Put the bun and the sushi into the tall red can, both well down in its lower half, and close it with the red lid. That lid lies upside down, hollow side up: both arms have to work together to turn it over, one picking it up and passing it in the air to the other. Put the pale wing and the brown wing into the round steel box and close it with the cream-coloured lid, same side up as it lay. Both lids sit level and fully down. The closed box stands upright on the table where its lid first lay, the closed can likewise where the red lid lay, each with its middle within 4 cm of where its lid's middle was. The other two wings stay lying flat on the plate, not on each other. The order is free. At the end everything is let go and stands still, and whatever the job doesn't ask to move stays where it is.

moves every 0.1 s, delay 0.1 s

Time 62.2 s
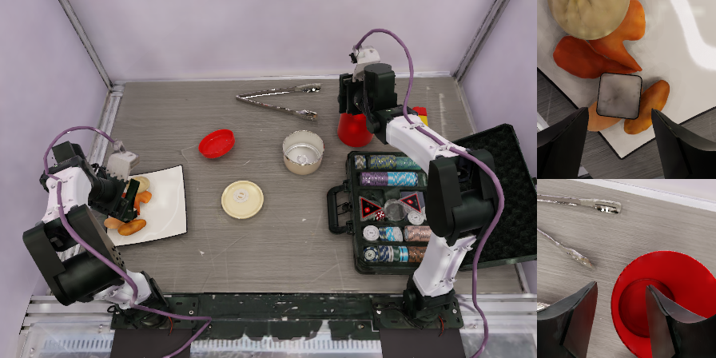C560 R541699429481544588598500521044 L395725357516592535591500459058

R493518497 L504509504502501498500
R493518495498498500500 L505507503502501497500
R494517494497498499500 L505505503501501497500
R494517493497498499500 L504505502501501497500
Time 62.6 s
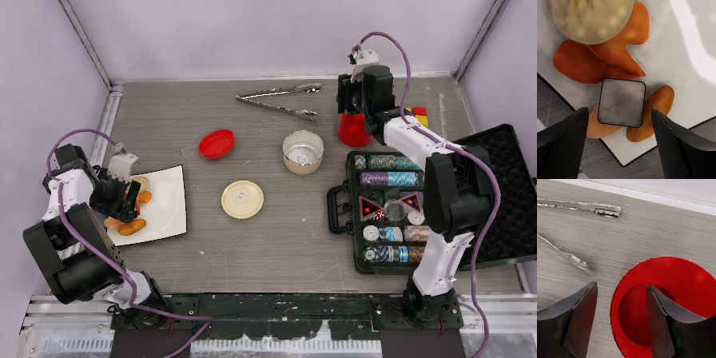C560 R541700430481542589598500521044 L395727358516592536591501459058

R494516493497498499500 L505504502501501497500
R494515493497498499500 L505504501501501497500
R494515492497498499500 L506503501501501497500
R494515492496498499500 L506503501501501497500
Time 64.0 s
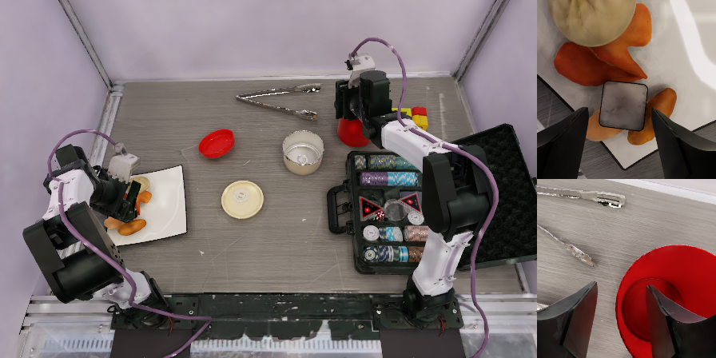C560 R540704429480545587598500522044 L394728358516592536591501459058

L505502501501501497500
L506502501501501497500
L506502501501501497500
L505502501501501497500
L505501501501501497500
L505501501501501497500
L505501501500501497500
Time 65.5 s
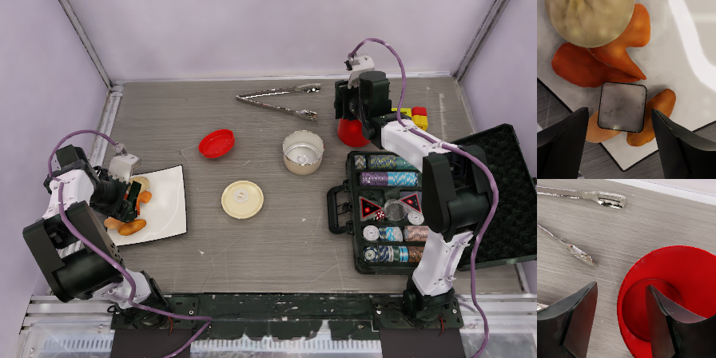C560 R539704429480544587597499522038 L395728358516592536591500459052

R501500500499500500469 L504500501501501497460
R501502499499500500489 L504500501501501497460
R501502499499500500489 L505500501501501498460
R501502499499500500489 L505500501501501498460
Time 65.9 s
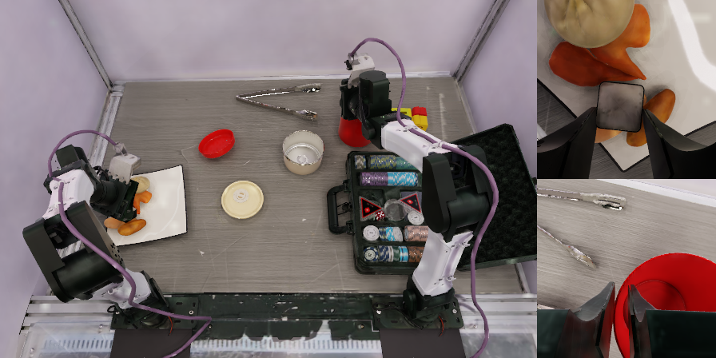C560 R539704429480544588597499522011 L395728358516592536591500458041

R501502499 L504500501
R501502499 L503500500
R501502499 L503500500
R501502499 L503500500
R501499499 L503500500
R501496499 L503500500
R501486499 L503501500
R501477499 L502500500
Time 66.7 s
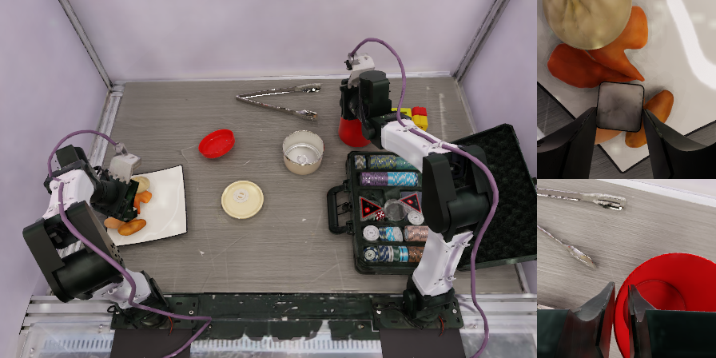C560 R539704429480544588597499522011 L395728358518591537591499458041

R501461499
R500444500
R498425501504499500490
R495412500506499499490
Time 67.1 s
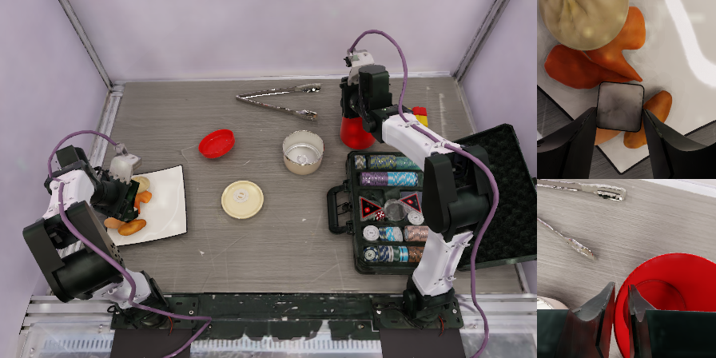C560 R540703428481550585597499523011 L396728358518591537591499458041

R484411489509494491490 L500496500
R472414477511489483490 L500493500
R456422461514482472490 L500483500
R447427453516479464490 L500472500
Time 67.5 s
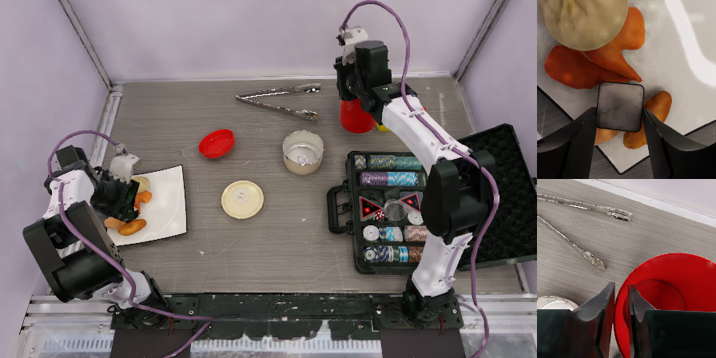C560 R533685427478549584595490530011 L396728358519591536591498458041

R445435449519477460490 L500460503
R446440449521476459490 L500452506502499501490
R450453450522477461490 L509449512504496498490
R452463452523477463490 L519450515505493496490
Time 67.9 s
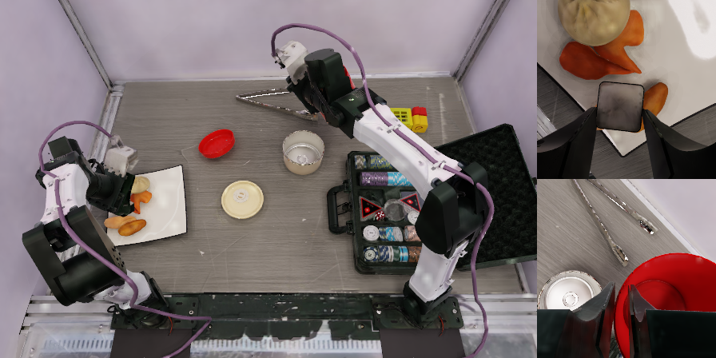C560 R509677410470550581571455554011 L395720359518591538591499458041

R453476455522478468490 L534449523507490492490
R454491456521479471490 L543446529509487489490
R456506460519481477490 L547441531511485486490
R455512465518482482490 L548439531511483484490
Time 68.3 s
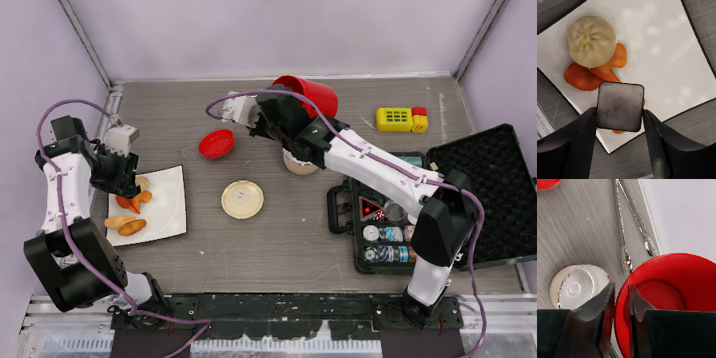C560 R489681393463552577532430563011 L404707366520587545593497464041

R457514472517484488490 L549437528511484482490
R458515478515486492490 L551437526510484480490
R464515486512490496490 L554438522509486478490
R470512491510492498490 L557438519509487476490
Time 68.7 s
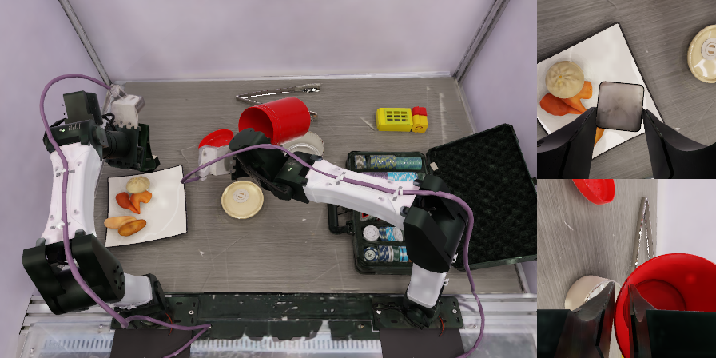C560 R476693380456553572505421561011 L419691375527579555596485475041

R478502496508495501490 L561441515509488474490
R483493499508497503490 L564443513509489472490
R488487501507499505490 L564448511509490471490
R490486502506500505490 L563452510509491470490
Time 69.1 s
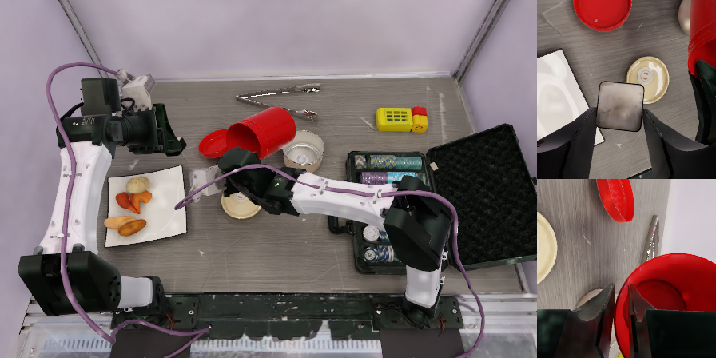C560 R470700377453553570497419559011 L438680377539569560591464482041

R494487503505501504490 L555461508508492472490
R495487504505501504490 L548472504506494474490
R496486504505502504490 L535480504504495480490
R496486503505502504490 L526482505504496484490
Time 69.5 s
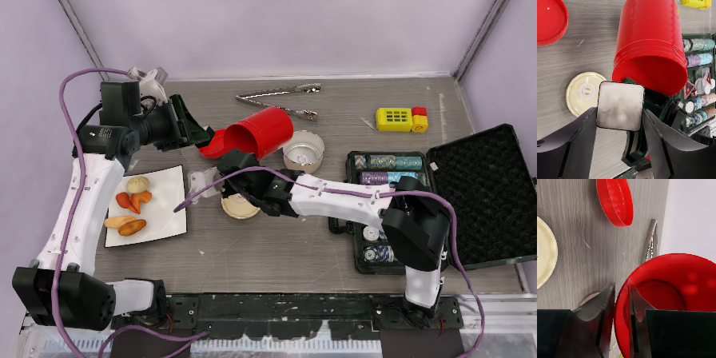C560 R469700376452552570497419558011 L454673377552557564581443485041

R496486503505502504490 L517482507506496489490
R497486503504502504490 L512483506506497492490
R497487504504502504490 L507484505506498495490
R497487504504502504490 L505485506506498497490
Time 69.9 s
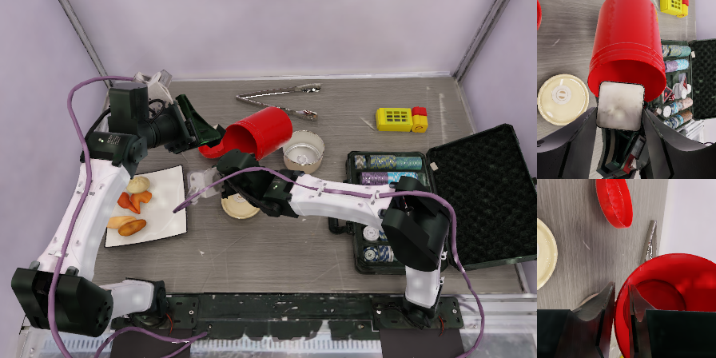C560 R469700376451552570497419558011 L459672377555552565575435489041

R497486504504502504490 L503487505506499498490
R498487504504502504490 L503488505506499499490
R497486504505502504490 L502488504506499499490
R497487504504502504490 L502489504506499499490
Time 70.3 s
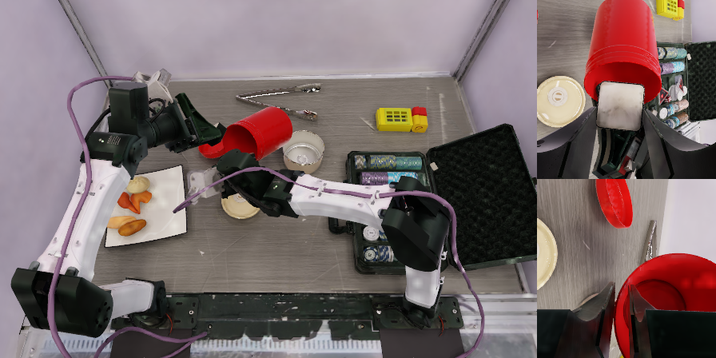C560 R469700376451552570497419558011 L460671377556551566574434489041

R497487504504502504490 L502489504506499499490
R498487504504502504490 L502489504506499499490
R498487504504502504490 L502489504506500499490
R498487504504502504490 L502489504506500500490
R498487504504502504490 L502489504506500500490
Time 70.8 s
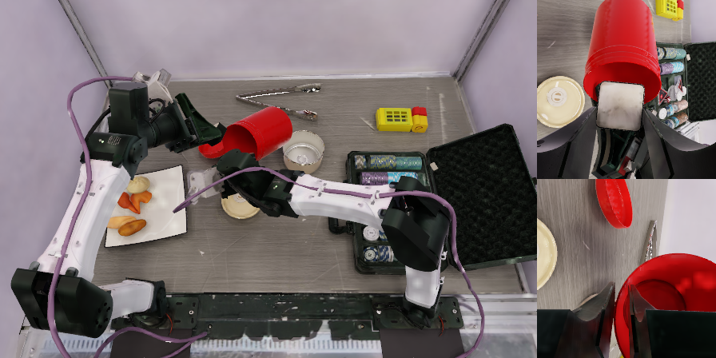C560 R469700376451552570497419558011 L460671377556551566574433489041

R498487504504502504490 L502489504506499500490
R498488504504502503490 L502489504506499500490
R499489503503502502490 L502489504506499500490
R499492502503501501490 L502489504506499500490
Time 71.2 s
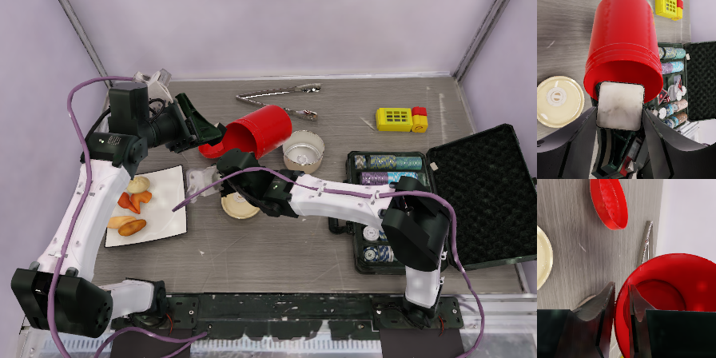C560 R468698377451550571499418557011 L460671377556551566574433489041

R499493501 L501489505506499500490
R499493501 L501490504505499500490
R499494500 L499493504504499500490
R499495500 L499495504503498500490
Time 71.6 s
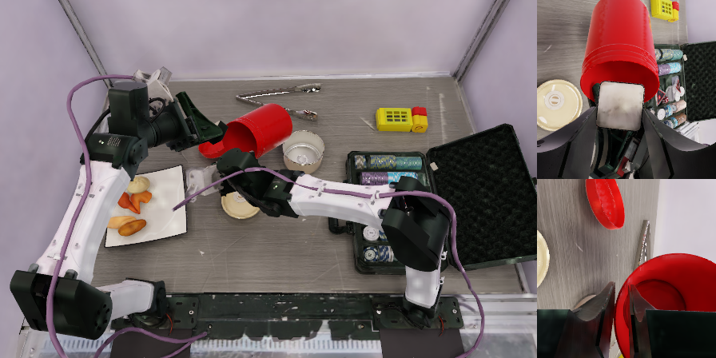C560 R468698377451549572499417556011 L461669377557549567573433486041

R499495500 L499496504503498500490
R499495500 L499496504
R499495500 L498497503
R499495500 L498498503
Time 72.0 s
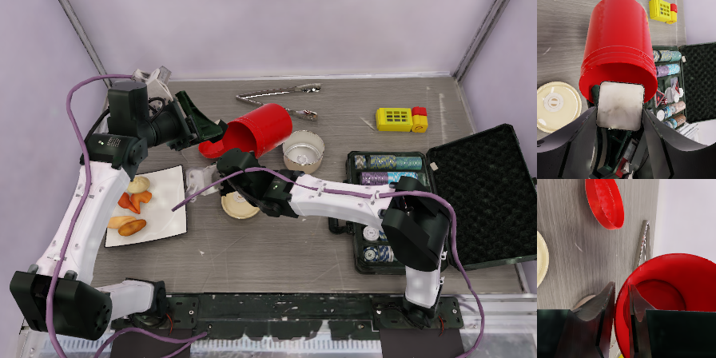C560 R468698377451549572499417556011 L461669378557547567573433486041

R499495500 L498498503
R499496500 L498498503
R499496500 L498498503
R499496500 L498498503
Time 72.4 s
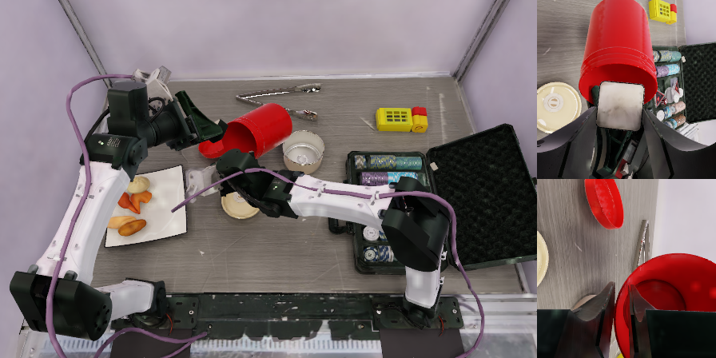C560 R468697377451549573499417555011 L461669377557547567573433486041

R500496501 L498498503
R500496501 L498499503
R500496501 L499499502
R500496501
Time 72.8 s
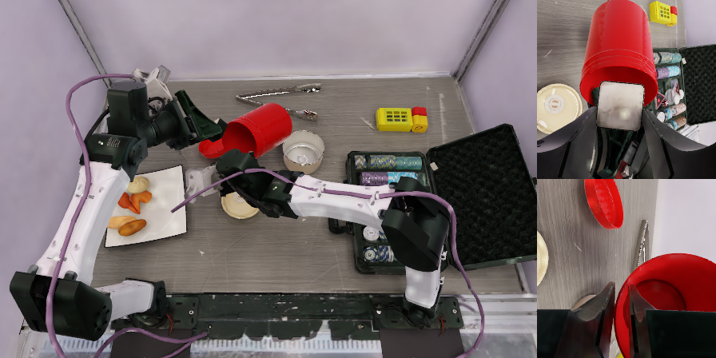C560 R468697377451548573499416555011 L461668378556547568573433486041

R500496501
R500496501
R500497501
R500496501 L503504500
R500497501 L506507501
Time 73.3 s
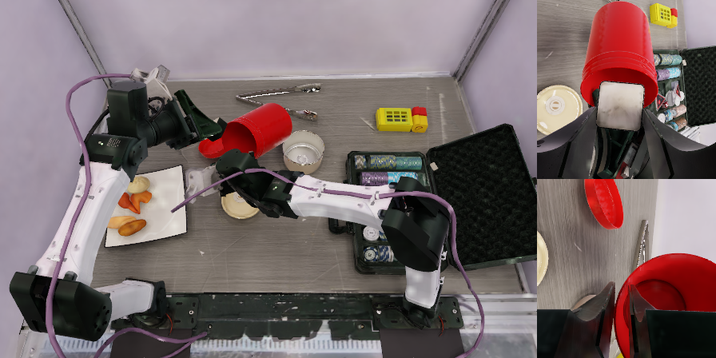C560 R468697377451548573499416555011 L460668378556547569573434486041

R500496501 L514514501502498499490
R500497501 L520520503504497499490
R500497501 L523522505506496498490
R500497501 L522518509507494498490
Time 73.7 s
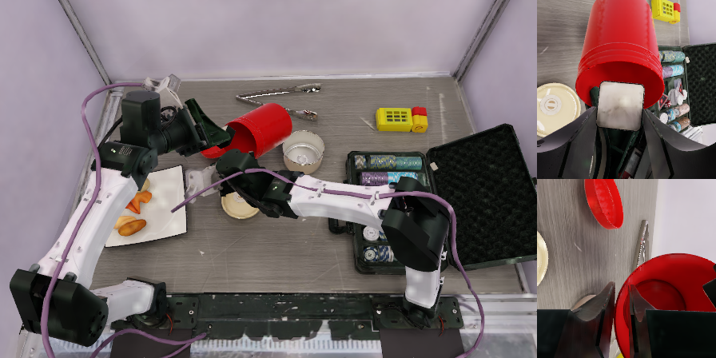C560 R468697377451548573499416555011 L464673377556547568573434486041

R500497501 L517510515508494498490
R500497500 L514506517507494498490
R500497501 L510502519506495498490
R500497501 L509505519503496499490
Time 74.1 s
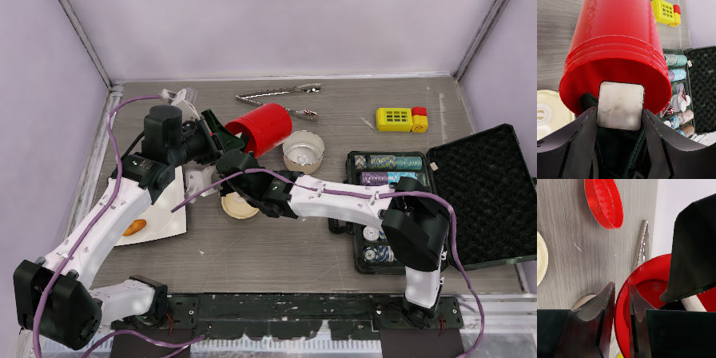C560 R468697377451548573499416555011 L472680378555543572573434484041

R500497501 L507508517501497500490
R500497500 L506509514
R500497500 L504506511
R500497500 L503505509
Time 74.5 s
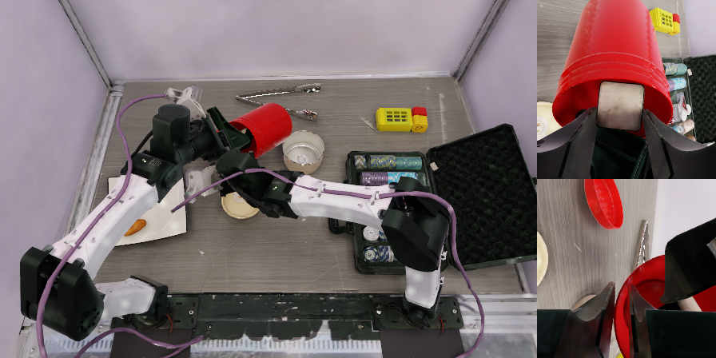C560 R468697377451548573499416555011 L474682381554541573573433484041

R500497500 L502505507
R500497501 L502505506
R500497500 L502505505500499500514
R500497500 L501506504499500500511
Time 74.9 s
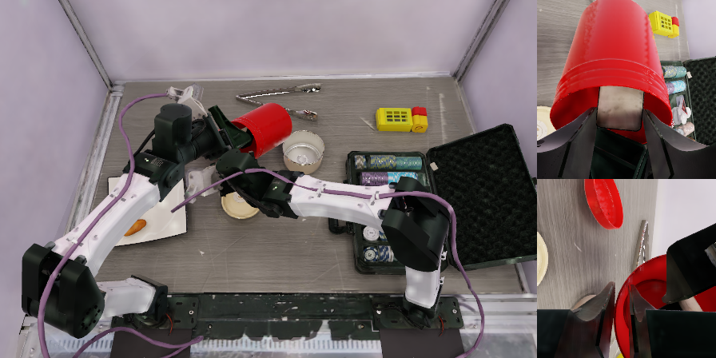C560 R468697377451548573499416555011 L475682382554541574573433484041

R500497500 L501506504499500500511
R500497501 L500506503
R500497501 L500506503
R500497501 L500507503
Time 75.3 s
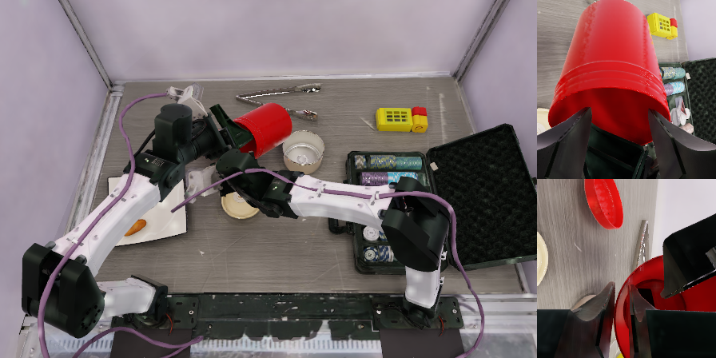C560 R468697377451548573499416555011 L475681382554540574572433483052

R500497501 L500507503
R500497500 L500507503
R500497500 L500507503
R500497500 L500507503
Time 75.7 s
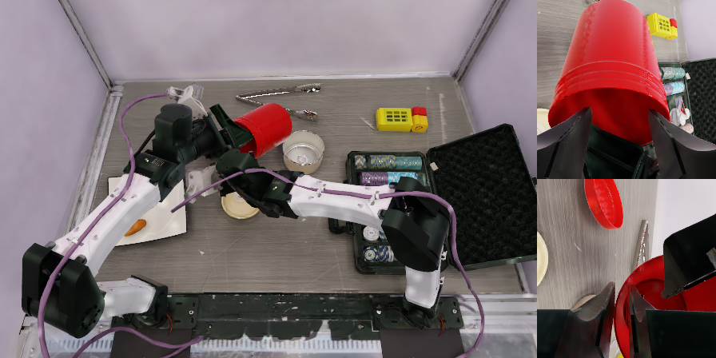C560 R468697377451548573499416555011 L475681382554540575572433483052

R500497500 L499507503
R500497501 L497503500
R500497500 L495499498
R500497501 L490492492
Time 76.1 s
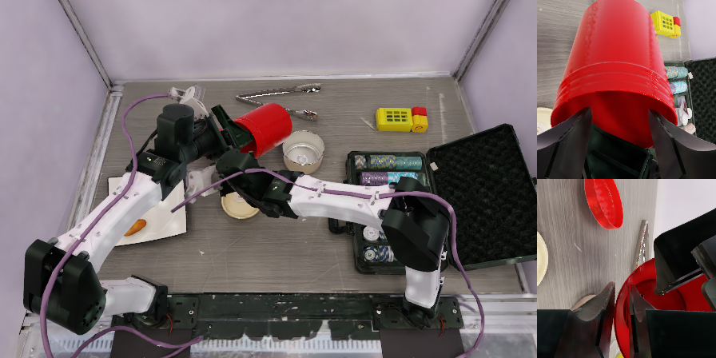C560 R468697377451548573499416555011 L475683383553541574573433484052

R500497500 L485487486
R500497500 L478478479
R500497500 L471472476
R500497501 L463473477499500504500
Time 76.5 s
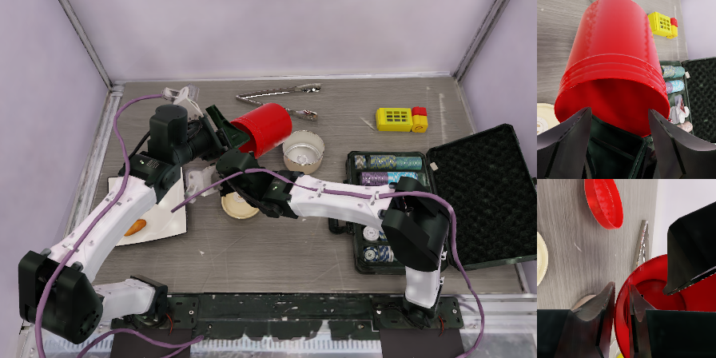C560 R468697377451548573499416555011 L472679380553540575572433485052

R500497500 L459475479498500507500
R500497500 L449492487497499514509
R500497500 L442511491495498520509
R500497500 L434535495491497526517
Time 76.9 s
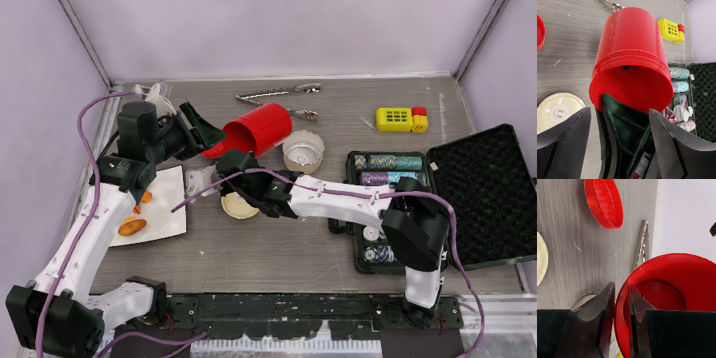C560 R468697377451548573499416555011 L458674378546544577577437489056

R500497500 L431549498488498530511
R500497500 L429554501486500531516
R500497500 L427556503485500531509
R500498500 L425555502484502530511
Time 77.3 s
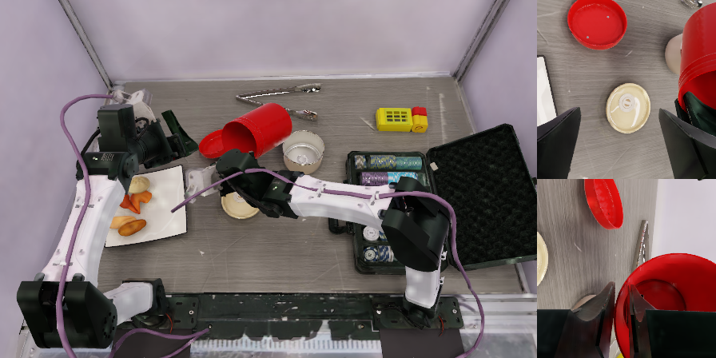C560 R468697377451548573499416555011 L440686379531559574589454500072

R500498501 L425552502483504529505
R500498501 L429548502482505527500
R500497501 L433542503483507524500
R500498500 L444530504486507520500
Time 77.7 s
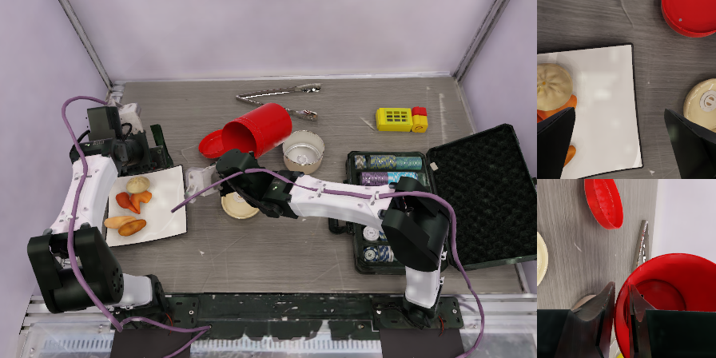C560 R468697377451548573499416555011 L416708380511580559598481507082

R500498500 L451521503488507516500
R500497501 L464511502491506512500
R500497501 L473505500493505509500
R500497500 L481500498495504506500
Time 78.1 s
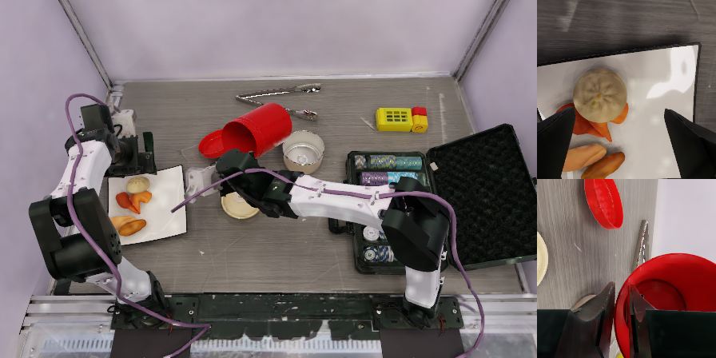C560 R468697377451548573499416555011 L404717382503587549600494505082

R500498500 L486497497497503504500
R500498500 L490495497498502503500
R500498501 L493494497498501502500
R500498501 L494494498
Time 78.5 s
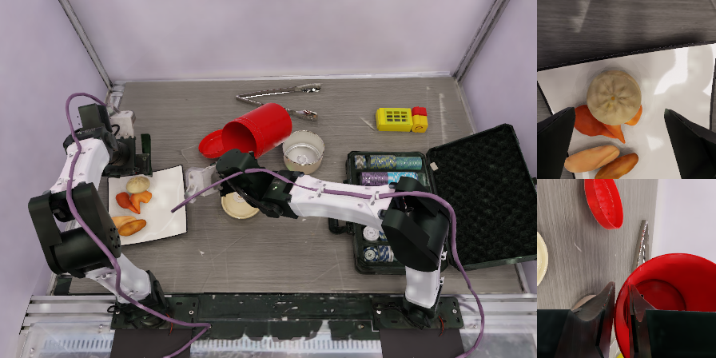C560 R468697377451548573499416555011 L400719382500588547600499502082

R500498500 L495494498
R500498500 L495494498
R500498501 L495494498
R500498501 L495494498
R500498500 L495494498
R500498500 L495494498
R500497501 L495494498
R500498500 L496495498
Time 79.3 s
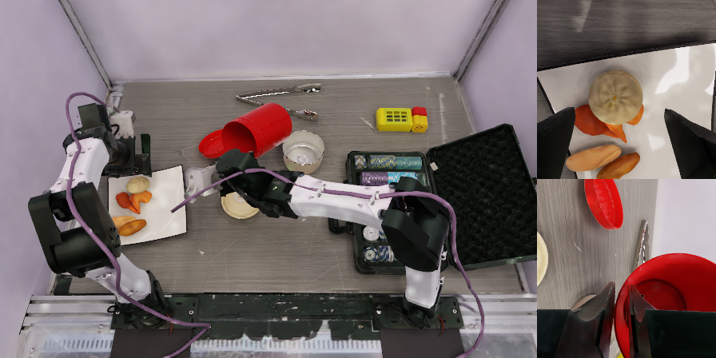C560 R468697377451548573499416555011 L400718382500589546600499501082

R500498500 L498497497
R500498500 L500500497
R500498500 L500500497
R500498501
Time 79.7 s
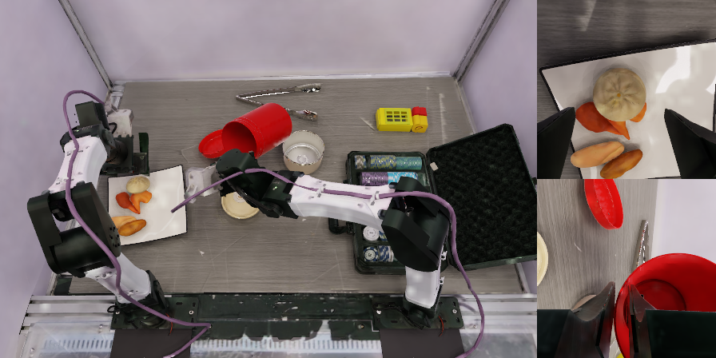C560 R468697377451548573499416555011 L399717382500589546600500501082

R500498501
R500498500
R500498500
R500498500
R500498500
R500498501
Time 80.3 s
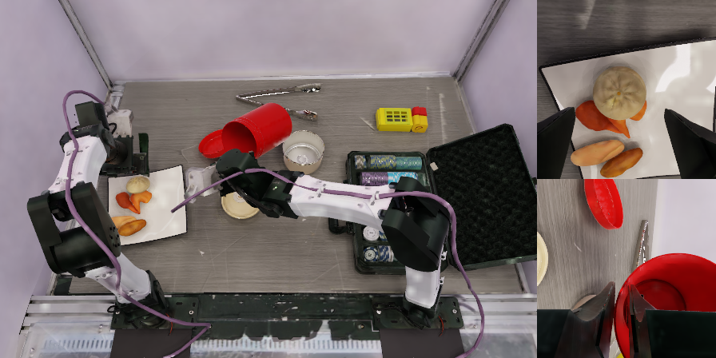C560 R468697377451548573499416555011 L399717382500589545600500501082

R500498501
R500498500
R500498500
R500498500
R500498501 L500504500
R500498500 L500508500
R500498500 L500517500
R500498500 L500526500
R500498501 L500533499
R500498500 L500535497
R500498500 L500530499
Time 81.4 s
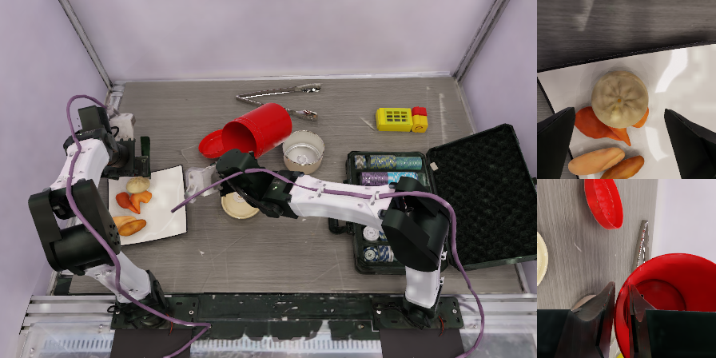C560 R468697377451548573499416555011 L399722382500589545600500501082

R500498500 L500524500
R500498500 L500520500
R500498500 L500518499
R500498500 L501516498
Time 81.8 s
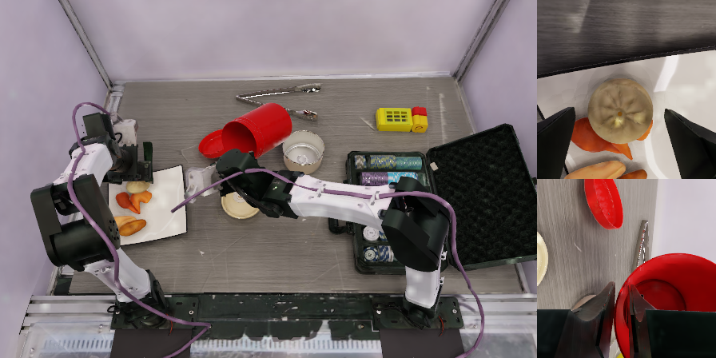C560 R468697377451548573499416555011 L398728382499589545600500501082

R500498500 L501515497
L501513497
L502512496
L502512495
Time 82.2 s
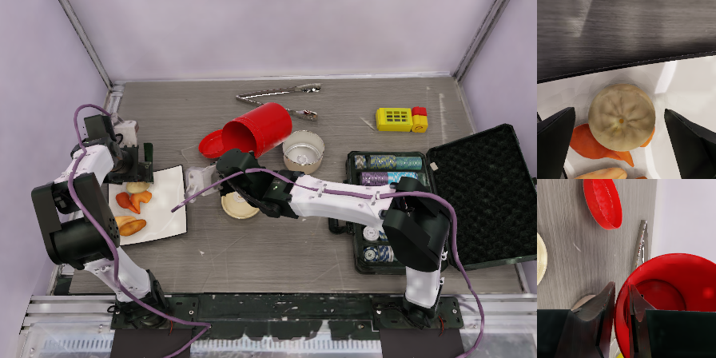C560 R468697377451548573500416555011 L398729383499589546600500501082

L502511494
L502511494
L503511494
L503511494
L503511494
L503511494
L503511494
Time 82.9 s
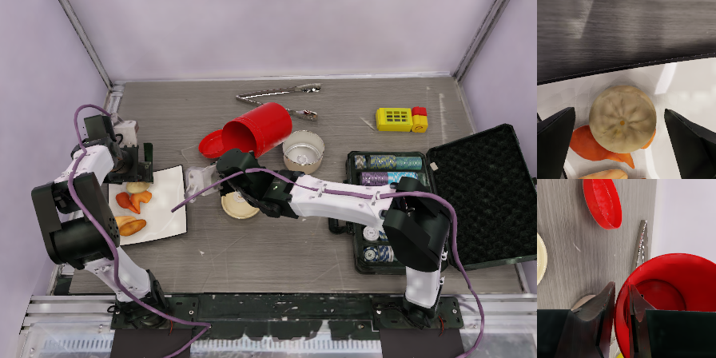C560 R468697377451548573500416555011 L398729383499589547600500501082

L502509495
L502505498
hold
hold
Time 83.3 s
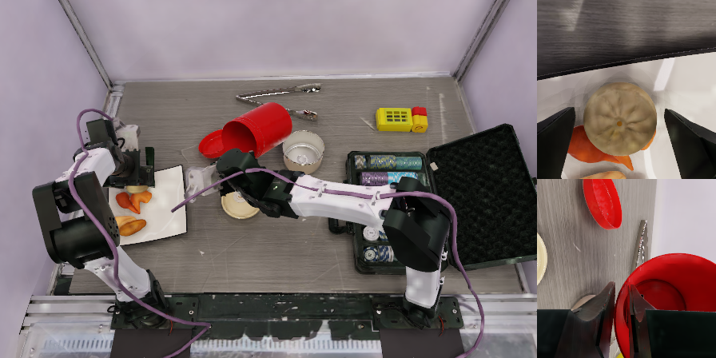C560 R468697377451548573500416555011 L398732381499589545600500501082

hold
hold
hold
L501500500500501500460
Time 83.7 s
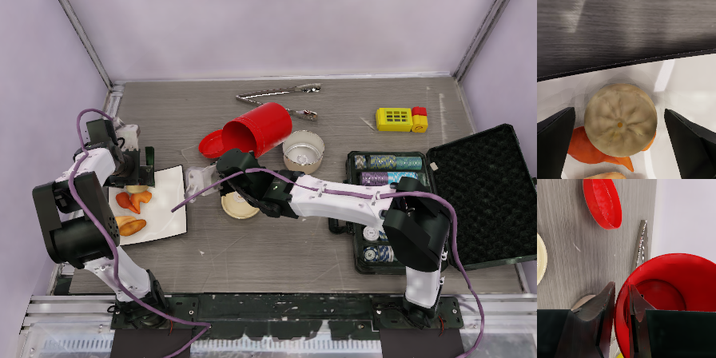C560 R468697377451548573500416555011 L398732382499589545600500501082

L501500500500500500460
L500500500500500500460
L500500500500500500460
L500499500500500500460
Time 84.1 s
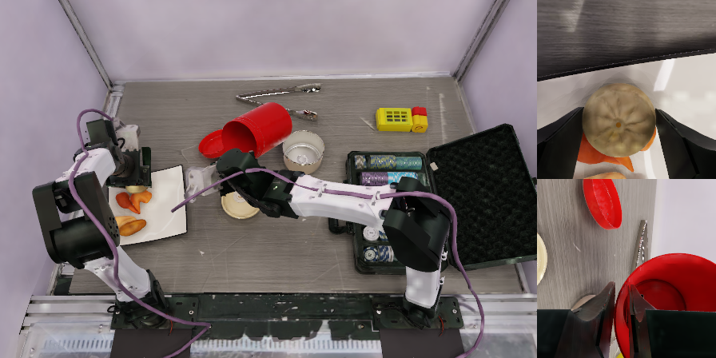C560 R468697377451548573500416555011 L398732381499589545600500501064

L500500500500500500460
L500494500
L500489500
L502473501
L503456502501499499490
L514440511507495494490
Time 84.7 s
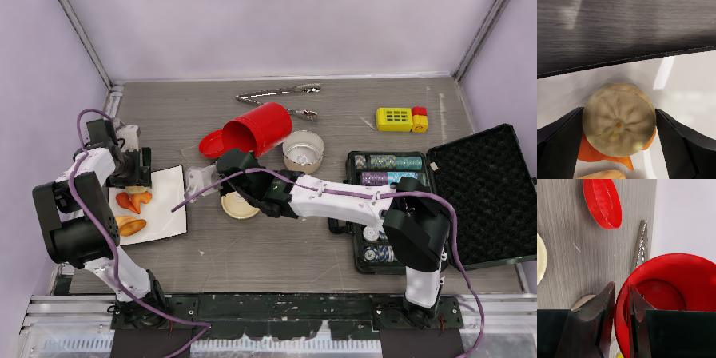C560 R468697377451548573500416555011 L399731381500590544600499501064

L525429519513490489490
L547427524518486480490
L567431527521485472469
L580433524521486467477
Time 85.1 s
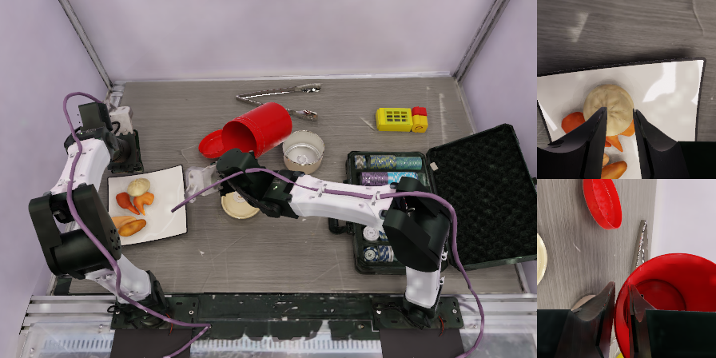C560 R468697377451548573500416555011 L404715386502585553599491509019

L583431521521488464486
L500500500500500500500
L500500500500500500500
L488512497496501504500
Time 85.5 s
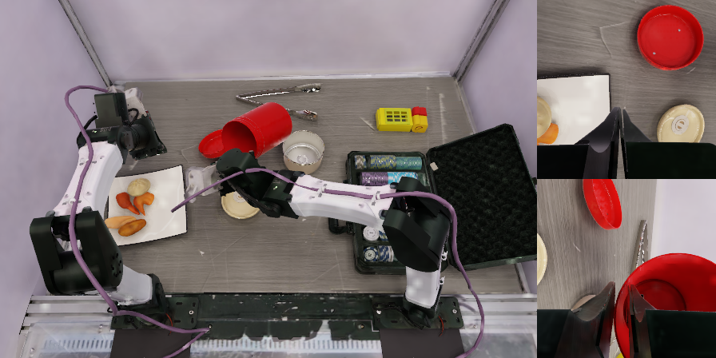C560 R468697377451548573500416555011 L421704391514575565595471513000

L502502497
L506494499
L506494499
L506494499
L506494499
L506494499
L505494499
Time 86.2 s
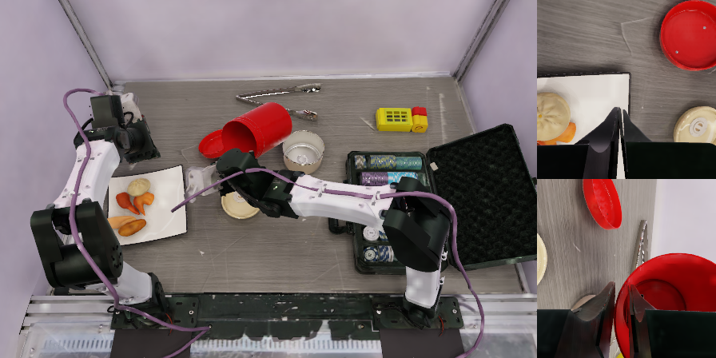C560 R468697377451548573500416555011 L417707390512577562595473515000

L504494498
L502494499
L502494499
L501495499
